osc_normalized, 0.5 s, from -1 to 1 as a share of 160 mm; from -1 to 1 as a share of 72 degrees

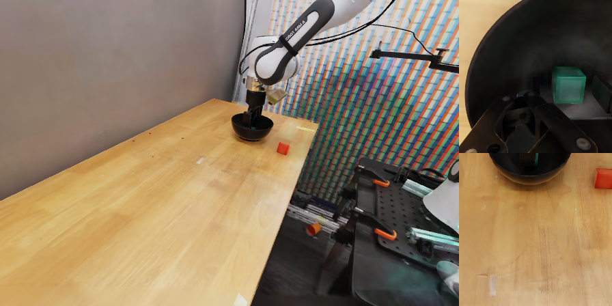R 635 -131 26, 0 0 -100, -5 100 0, 59. Camera 305 633 406, 41 -75 -52, -85 -52 9

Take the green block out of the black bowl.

[-0.001, 0.002, 0.004, 0.000, 0.000, 0.000, -0.37]
